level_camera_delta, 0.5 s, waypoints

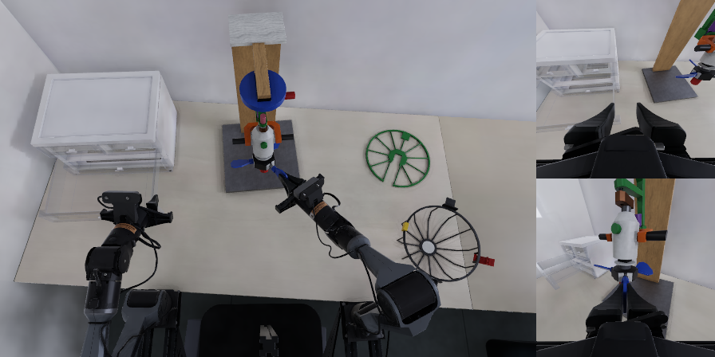R 61 873 355, -62 20 76, 78 11 62, 4. L -291 806 264, 3 63 78, 100 0 -4, 34. Camera 1088, 2 93 37, 100 -2 0

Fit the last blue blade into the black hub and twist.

R489505511499501508496 L500500500500500500499
